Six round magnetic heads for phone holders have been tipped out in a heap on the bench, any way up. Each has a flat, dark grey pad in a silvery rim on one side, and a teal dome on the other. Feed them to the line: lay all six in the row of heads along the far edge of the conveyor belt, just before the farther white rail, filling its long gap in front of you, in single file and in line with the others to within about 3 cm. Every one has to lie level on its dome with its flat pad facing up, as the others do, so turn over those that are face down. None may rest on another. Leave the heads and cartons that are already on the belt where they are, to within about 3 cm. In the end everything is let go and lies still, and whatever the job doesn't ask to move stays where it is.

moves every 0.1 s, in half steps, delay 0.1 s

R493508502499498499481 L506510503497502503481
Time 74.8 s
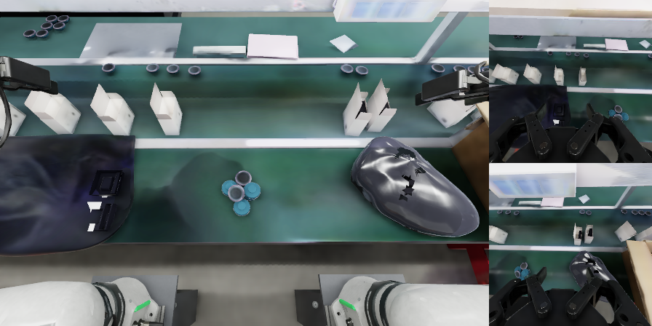C563 R590582319497589546600502503089e584532169 L409576317499586552600499504089e434533165

R483516503497496494481 L513518504497504506481
R465532508494494489483 L527538509492508512484
R452546513491490483493 L540554513488510519494
R431568520488488475500 L557578521484516526500
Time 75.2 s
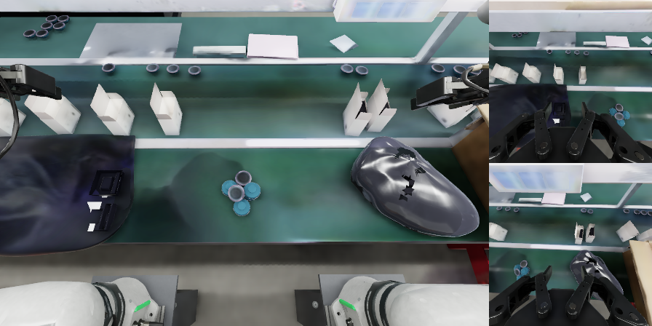C563 R588585319498590544600500506070e585531170 L411580317497587550600502502070e435532167

R420582526485484469500 L569596526480520533500
R400602532481480462500 L583618532474522539500
R389616538478478457500 L594634534473524543500
R381626541475476457500 L600644537470526540500
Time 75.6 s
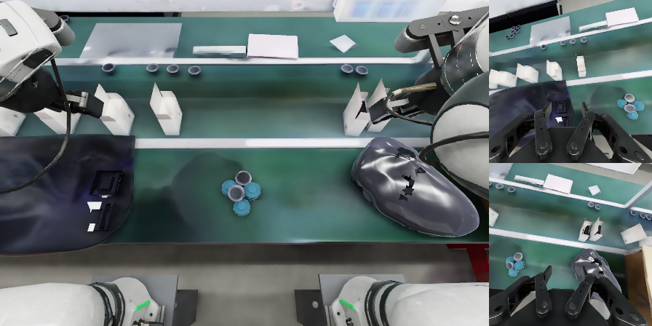C563 R575597320508592537598485515071e583523178 L421594319487590541598518491070e436525173

R378632544473474458500 L603650540470528535500
R383636551472472465500 L603654543468528522500
R387640558470470474500 L606654545468528514500
R400650562467468488500 L605656550466528501500
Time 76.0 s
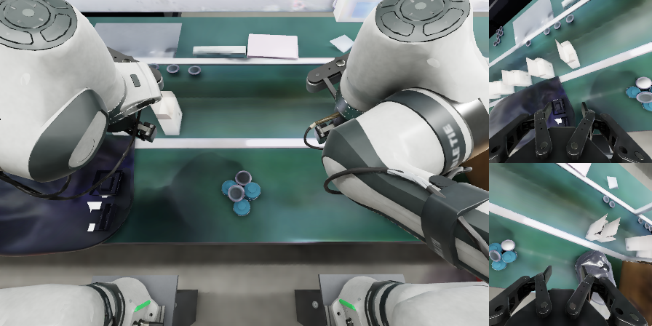C563 R557617323524593528589468532071e577511199 L435616322476592530590533472070e438514192

R414658567466468498500 L603658554464528494500
R432664568465470511500 L598656554466526484500
R444668565465468519500 L598656554467526477500
R455654562468470522500 L589642549470522474500
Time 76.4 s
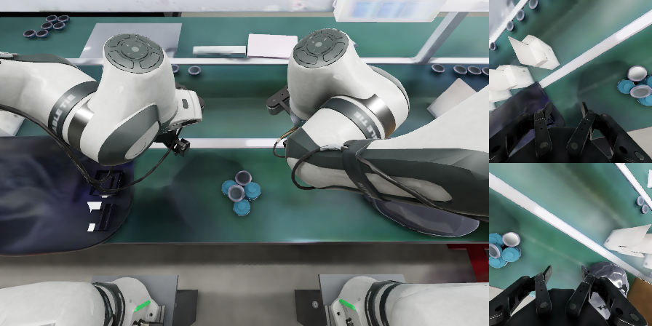C563 R545639328521596517582473551071e573505231 L449639326481596518585526454070e437506222

R465640558471470522500 L580628546471520475500
R473614552478474518500 L568604542478518479500
R477594547482478516500 L556584540483516483500
R481566540488484513500 L540560533487514488500
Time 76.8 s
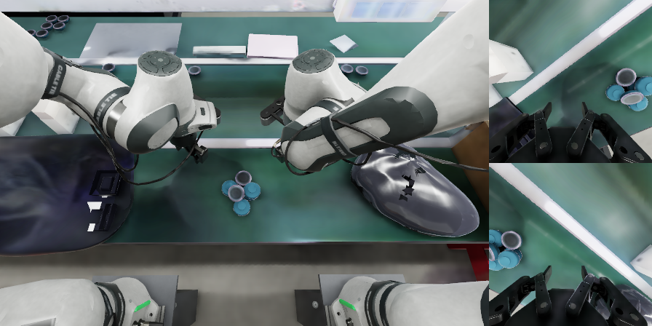C563 R540659333510599504576489564071e573509257 L460657330493600506582509444070e432508250

R485544533492488509500 L528540529491510492500
R491522527497492506500 L515522525497508494500
R495508523499494504500 L505508521500506497500
R499500518 L500500517
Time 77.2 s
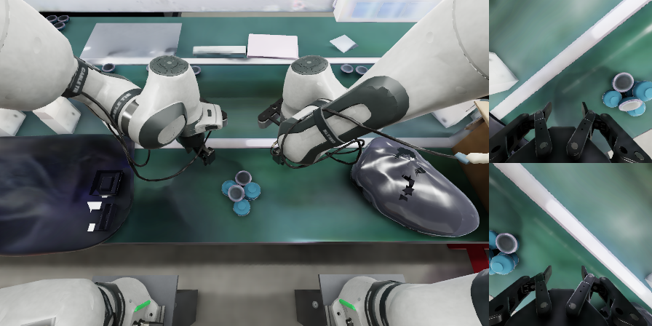C563 R538666335507600499573496568071e573514268 L464664332498600500580502440070e429512261

R502496516 L498498514
R503496514 L498496514
R503496514 L499496513
R503498511 L497498511
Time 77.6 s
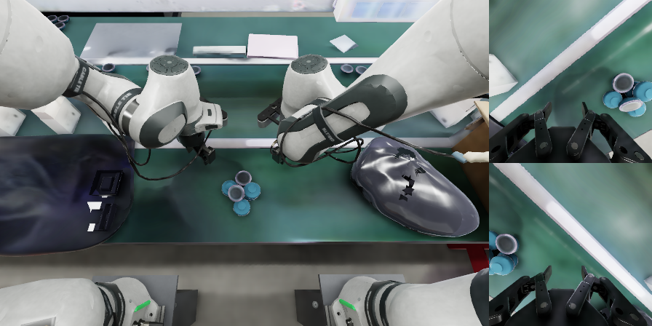C563 R538666336506600500572496569071e573514268 L464664332498600501580502440070e429512262

R500500506 L499500507
hold
R496502499
R496500499
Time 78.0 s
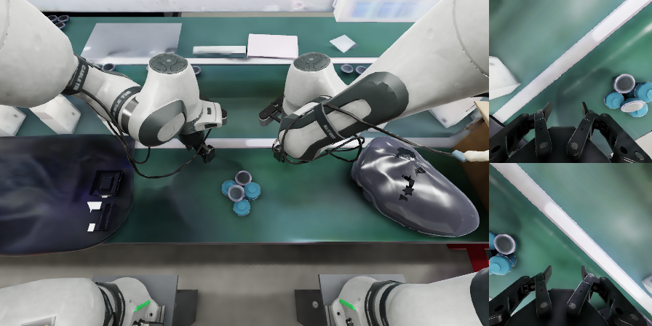C563 R538666338506600500572496569071e574514268 L464663334498600501579503439070e428512262

R496500499
hold
Le473504508
Le445508517
Le421516525
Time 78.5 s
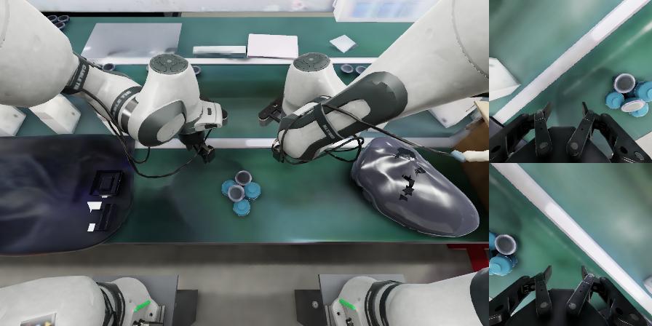C563 R538666337505600500572496570071e574514269 L464663334498600502578503438070e427513263

Le409522529
Le405528531
L508498500e403534529
L510496501e402538528
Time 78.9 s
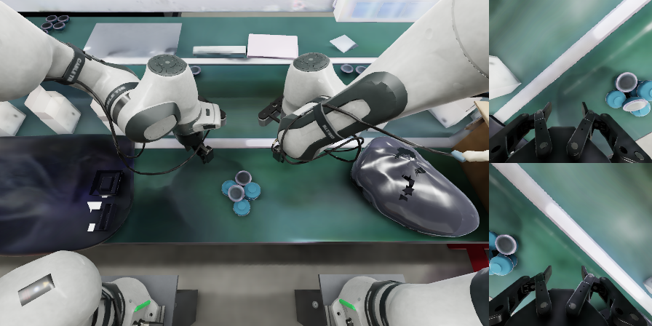C563 R538666337505600500572496570071e574514269 L463664333498600501579503439070e415515266

L506496503e402542525
L503496503e404546522
Le406550521
Le409554518
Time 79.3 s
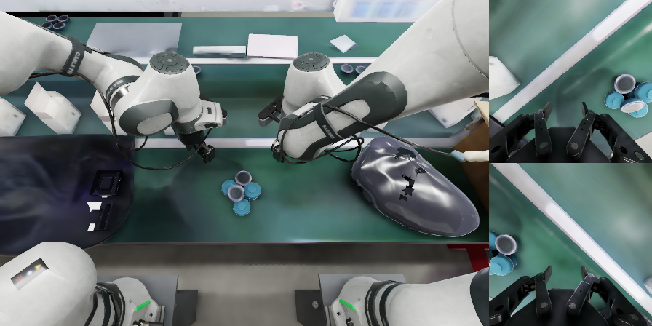C563 R538666337505600500572496570071e574514269 L464664334498600501579502439070e402521270

Le413558516
Le417562518
Le421566516
Le425570515
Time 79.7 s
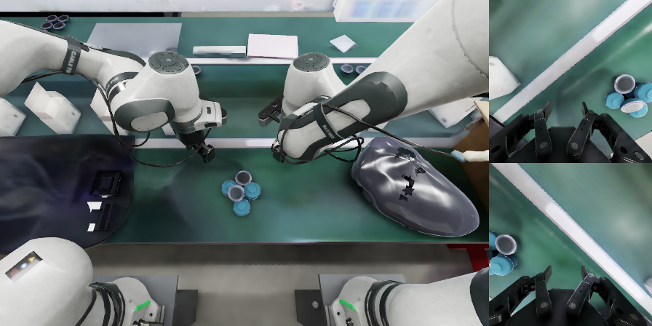C563 R538666337505600500572496570071e574514269 L464663334498600501579502439070e389529273

Le434566512
hold
hold
hold
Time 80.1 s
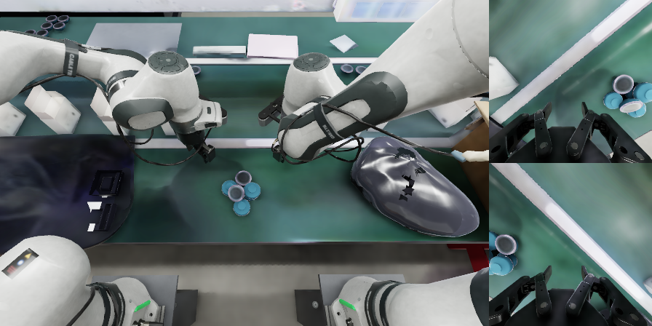C563 R538666337505600500572496570071e574514269 L465664334499600501579501439070e380538275

L494498500
L493496502503500506500
L493498502
L494500500
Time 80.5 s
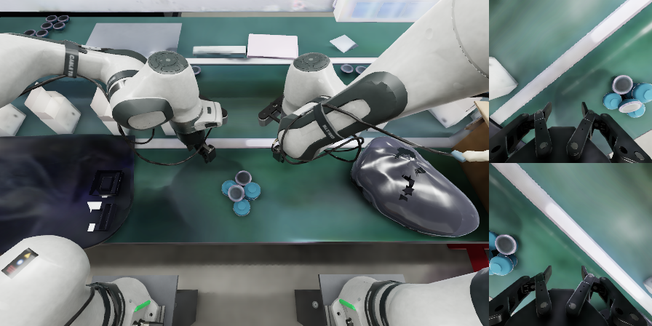C563 R538666337505600500572496570071e574514269 L465664334499600501580501439070e378540275

L493500499
L493500499
L496500499
L496500499
L496500499
hold
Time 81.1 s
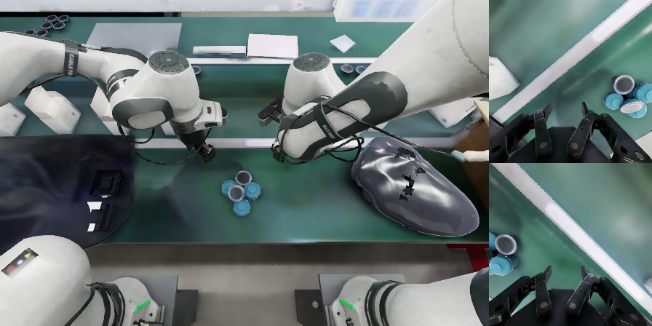C563 R538666337505600500572496570071e574514269 L464663334498600501580502439070e379539275

hold
L503502497
L504502498
L504502498
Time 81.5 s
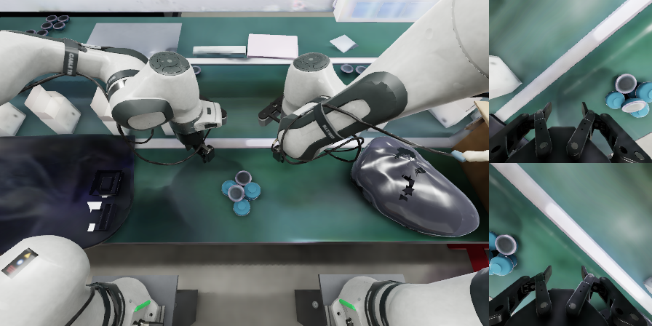C563 R538666337505600500572496569071e574514269 L463663334497600502579503439070e379538274

L506500500
L506500500
L506500500
L504500501
hold
Re527504509
Re556508520
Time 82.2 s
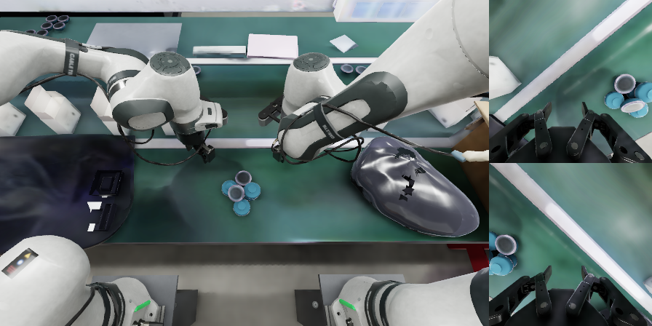C563 R538666337505600500572497569071e575514269 L464663334497600502579503439070e379538275

R506500503e579516530
R510504504e590522536
R506504506e594530537
R496500507e596536539
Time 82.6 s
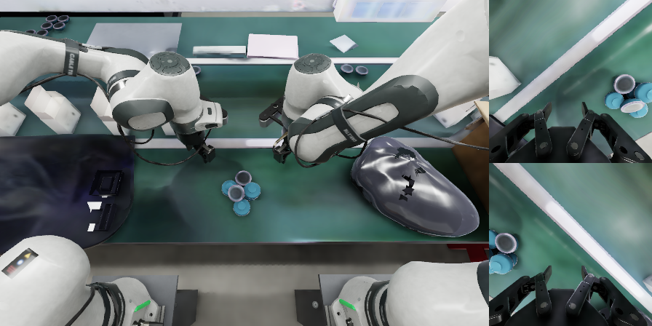C563 R539666336506600500572496569071e584516272 L464663334498600502579503439070e379538275

R490496510e597540537
R489494512e598544533
R493496507e596548530
R496498504e594552526
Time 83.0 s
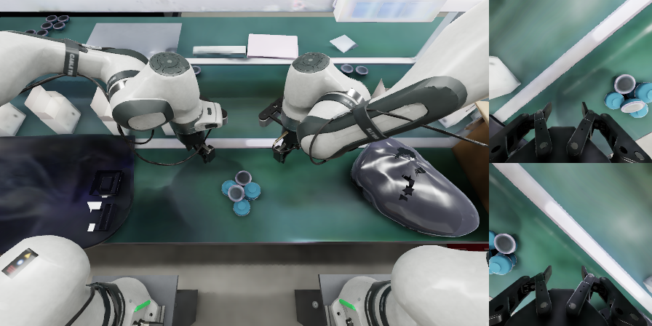C563 R538666337506600499572496569071e597521276 L464663334498600502579503439070e379538275

Re591554523
Re588558520
Re584562519
Re581566516
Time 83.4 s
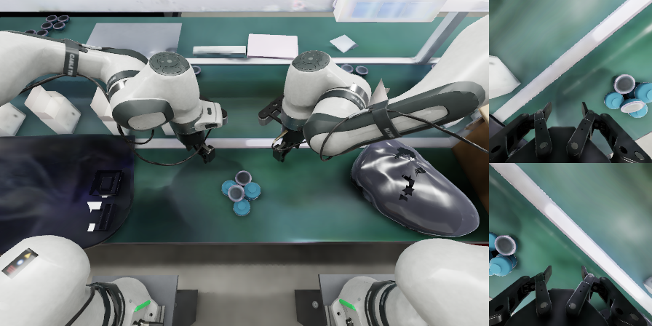C563 R538666338505600499572497569071e610529280 L464663334498600502580503440070e379538275

Re577568515
Re567566514
hold
hold
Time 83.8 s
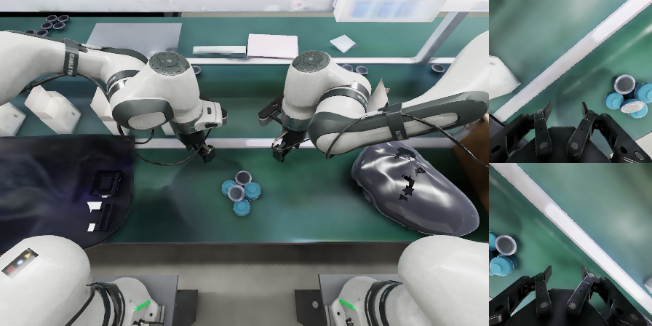C563 R538666338505600499572497569071e620538283 L464663334498600502580503440070e379538275

R504498498
R506496500
R507496501
R507498501
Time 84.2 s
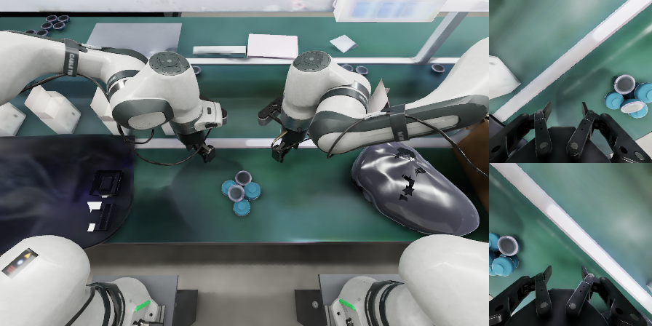C563 R537666337504600499572498569071e624542283 L464663334498600502580503440070e379538275

R508500500
R507500498
R506500500
R506500500
R506500500
R504500498
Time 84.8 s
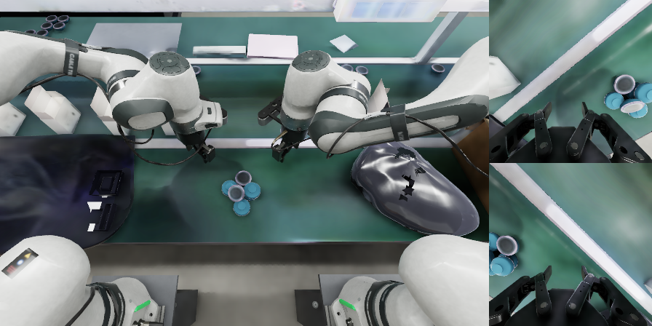C563 R537666338505600499572497569071e623541283 L464663334498600502580503440070e379538275

R503500497
R501502496
R500502497
hold
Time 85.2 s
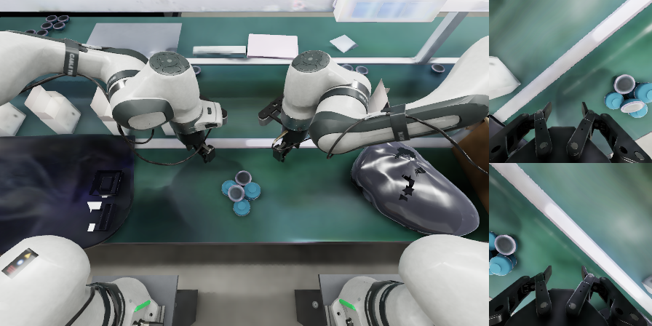C563 R538666338506600500572496569071e623541283 L464663334498600502579503439070e379538275

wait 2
R491500492500498503500 L491498497501506499500
R484496485500494503500 L483496495504510496500
R468490470500488503500 L463488490507520490500
R452482460500480503500 L442482483509528484500
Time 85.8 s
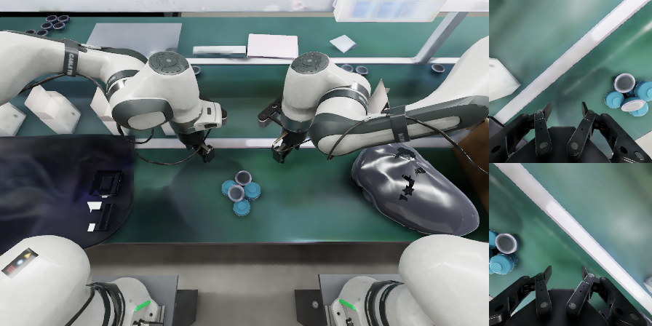C563 R538666336506600499571496570071e623540283 L464663334498600502577502437070e378538273

R432474444500472503500 L419474475514538480500
R419468431499464504500 L407468470519544477500
R409464416499456504500 L419468470519542477500
R403462408497452503500 L437470471516538477500
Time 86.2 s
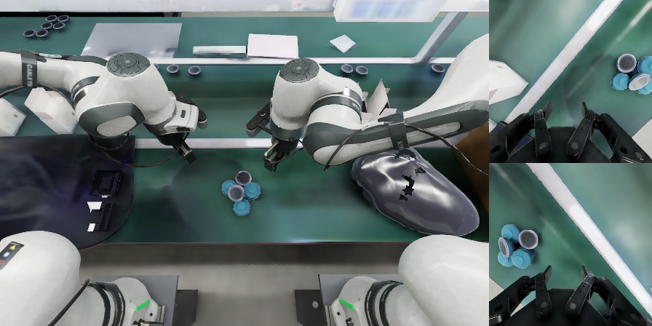C563 R528663327504600500562497578071e621539283 L451661332506600505565500424070e369538261

R410464412497454503500 L467474477514528480500
R419466420496458502500 L490476485512520484500
R436470437496464502500 L507480493511514488500
R448472450494470500500 L514482497510508493500
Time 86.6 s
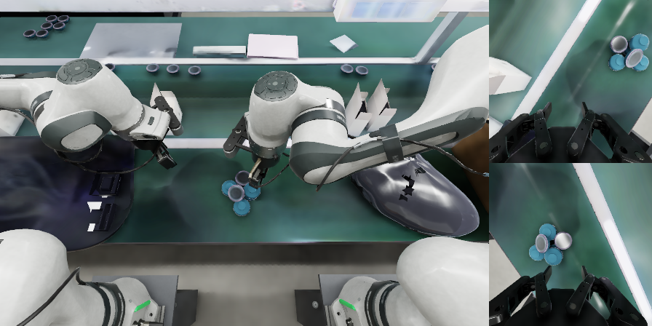C563 R514659314501600501545498590071e616538285 L443659329515599507554498416070e361540247

R464478466496478499500 L514484500510504495500
R474482478496482499500 L511484503508502497500
R484486488497488500500 L509484503508502497500
R490488496497492500500 L507486504508502497500
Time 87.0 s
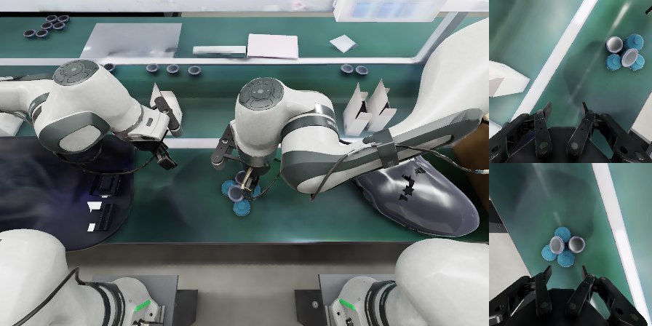C563 R509657308501600501536499593071e614538287 L444658328516598507552498415070e360541246

R493488499497494500500 L504488501507500496500
R494488500497494500500 L501492499
R494488500497494500500 L501496499
R494488500497494500500
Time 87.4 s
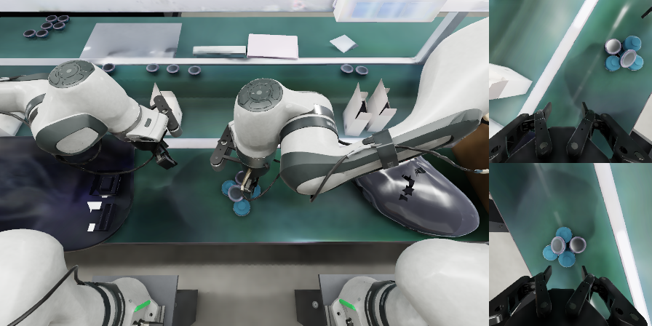C563 R509657308501600501535499594071e613537287 L444657329518598510551500414070e359542244

R496490502
R496492504
R497494506
R499498504
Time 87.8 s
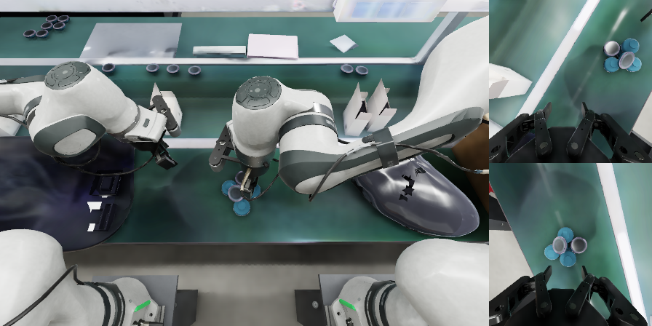C563 R508656307502600500532499595071e613537287 L444657329519598511551499414070e357544243

hold
hold
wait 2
R499512499
R497522500
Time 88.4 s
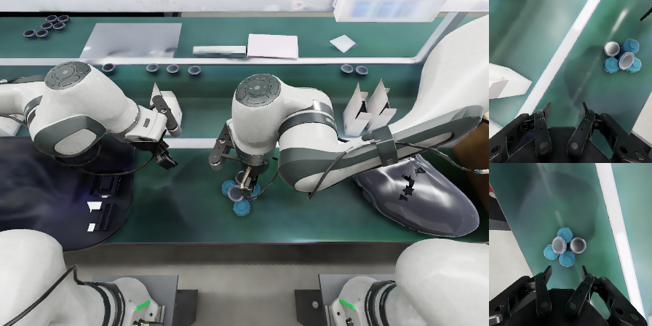C563 R508656308502600500532499595071e613537287 L445657329519598511552499414070e357544243

R499546501499500499500 L496502502
R496568502 L494502503
R492576503 L494502503
R487576505 L494502503
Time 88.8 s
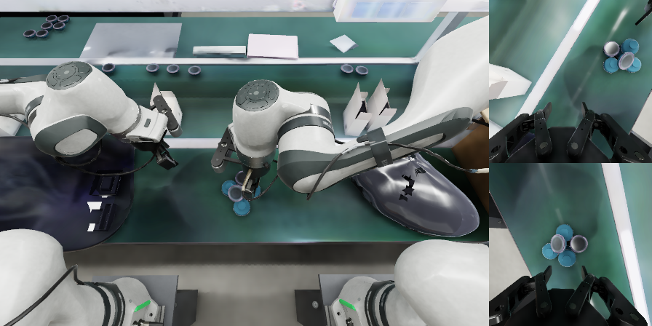C563 R510661307504600498532501595071e612539289 L445657329519598511552499414070e358543243

R485564505 L496500502
R485554505504504504500
R485540505504504504500
R485530505504504504500
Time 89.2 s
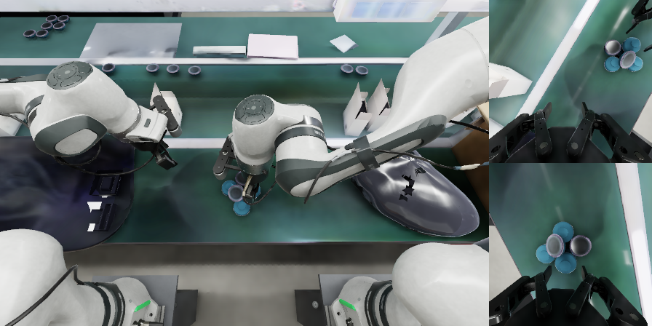C563 R510669307505600497531501595071e609542293 L444657329518598511552500414070e358543243

R485520505504504504500
R485514505506504506500
R485512505506504506500
R486512503506504506500
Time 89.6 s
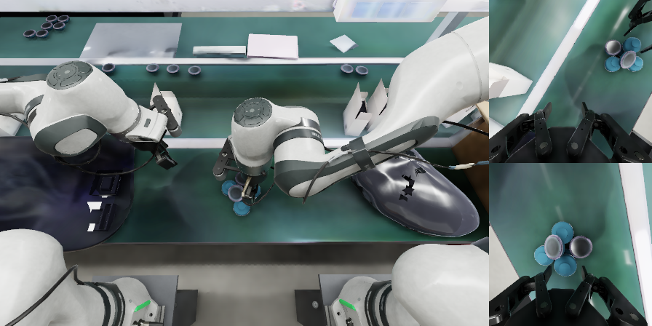C563 R510671307505600497531501595071e608544294 L444657329518598511552500414070e358543243

R486512503504504504500
R489510500
R493506499
R496502502
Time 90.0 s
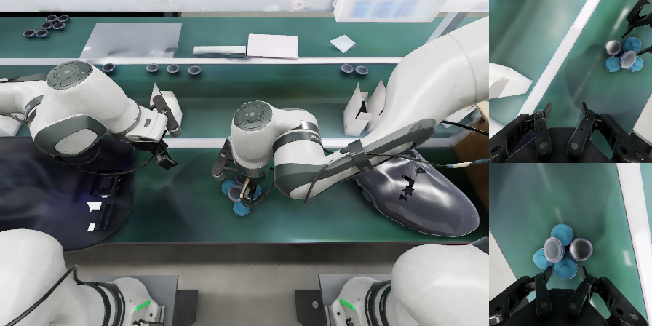C563 R508672307503600499533500595071e607544294 L444657329518598511552500414070e358543243

hold
hold
hold
hold
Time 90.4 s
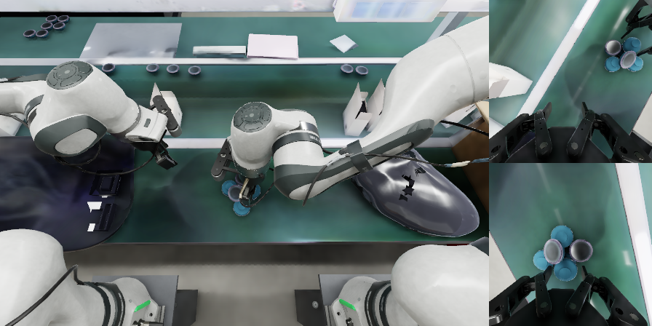C563 R508672308503600499533500594071e607544295 L444657329518598511552500414070e358543243

hold
hold
R501500499500498500460
R501500499500498500460
R501500499500498500460
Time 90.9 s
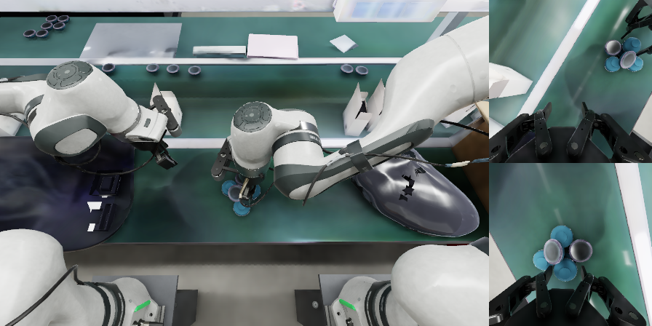C563 R508672308503600499533500594064e607544295 L444657329518598511552500414070e358543243

R501500499500498500460
R501500499500498500460
R501500499500498500460
R501490499500498500460 L507498498496496499514
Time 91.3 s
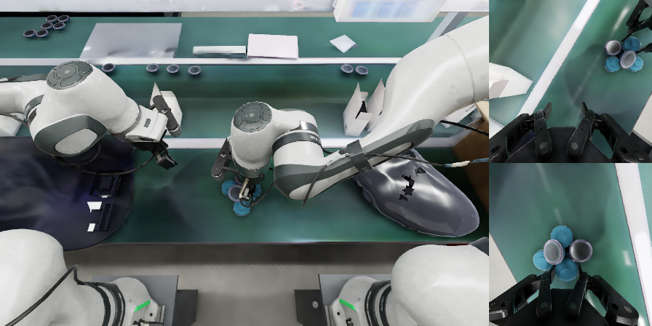C563 R508672308503600499533500594053e607544295 L444657329518598511552500414070e358543243

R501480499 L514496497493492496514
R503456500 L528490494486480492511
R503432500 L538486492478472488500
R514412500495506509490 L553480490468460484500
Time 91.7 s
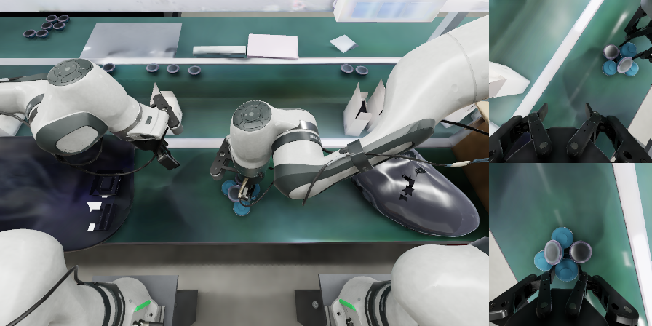C563 R506670308502600500533500595053e608544294 L447656328521598508557495418084e359543245

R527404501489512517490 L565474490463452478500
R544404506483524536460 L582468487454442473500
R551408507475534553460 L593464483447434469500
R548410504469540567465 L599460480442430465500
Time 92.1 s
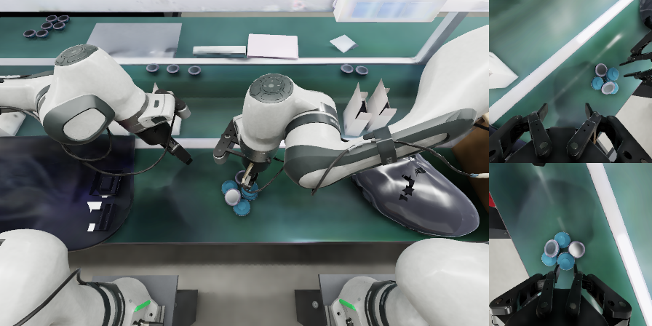C563 R508657311491600497540507592032e618542287 L457652326531595496574474438084e359544249

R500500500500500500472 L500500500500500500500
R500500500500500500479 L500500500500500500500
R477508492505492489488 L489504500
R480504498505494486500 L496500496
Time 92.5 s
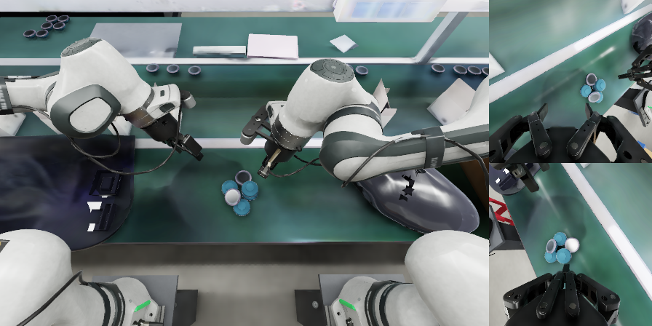C563 R513653312474596492546520586002e634547278 L463649325537593492579464451084e359546253

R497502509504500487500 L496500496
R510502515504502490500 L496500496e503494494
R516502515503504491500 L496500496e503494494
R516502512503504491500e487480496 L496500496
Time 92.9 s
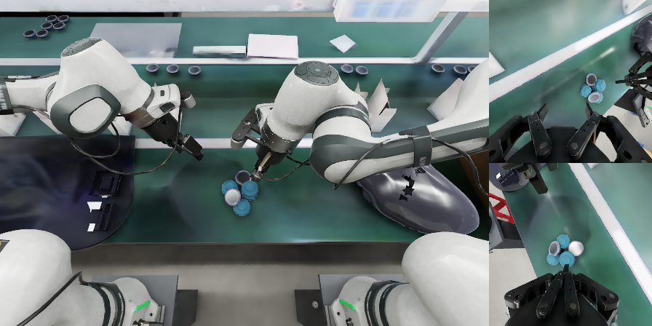C563 R510653312477597493544517588000e630546281 L463649325537593492580464452084e359546253

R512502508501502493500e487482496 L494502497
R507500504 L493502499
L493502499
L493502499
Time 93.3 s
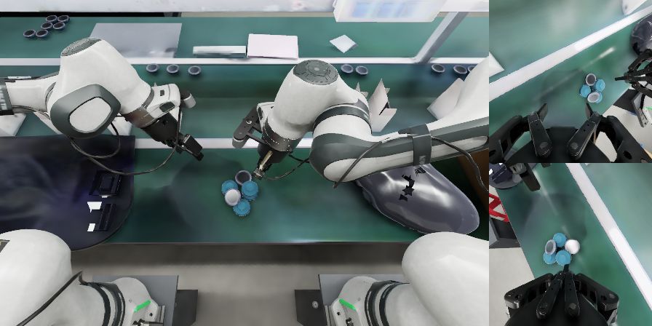C563 R512654313480598494546515588000e629544280 L463649325537592491580463453084e359546252

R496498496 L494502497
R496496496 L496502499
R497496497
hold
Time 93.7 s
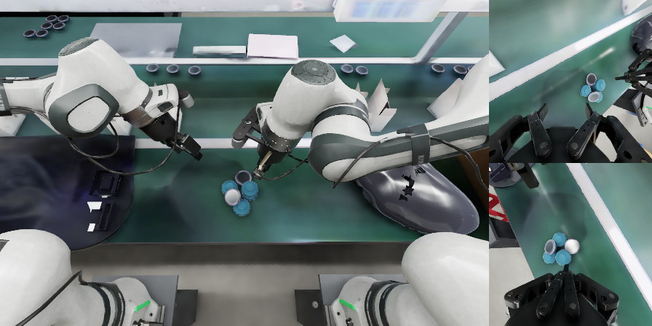C563 R512654313480598494546515588000e628543280 L463649325538592491580463452084e359546252

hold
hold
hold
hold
